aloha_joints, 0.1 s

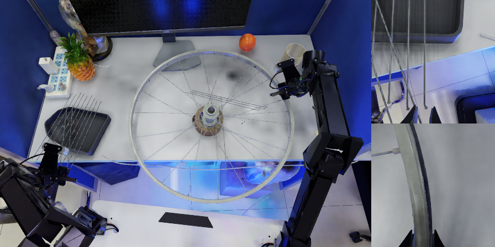R joints -4 131 120 -58 -12 -28, 533 -306 82, 34 17 -93, 44 -90 0, 13. L joints 62 64 39 -53 29 68, 165 436 67, 49 -9 -87, -14 -99 2, 11. Camera 12 -14 886, 40 7 -91, 11 -99 -2
[1.077, 1.114, 0.673, -0.925, 0.514, 1.181, 0.12, -0.075, 2.278, 2.102, -1.017, -0.213, -0.492, 0.15]

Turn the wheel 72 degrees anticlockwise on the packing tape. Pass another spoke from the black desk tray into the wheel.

[1.047, 1.122, 0.656, -0.881, 0.510, 1.143, 0.12, -0.075, 2.278, 2.102, -1.017, -0.213, -0.492, 0.00]
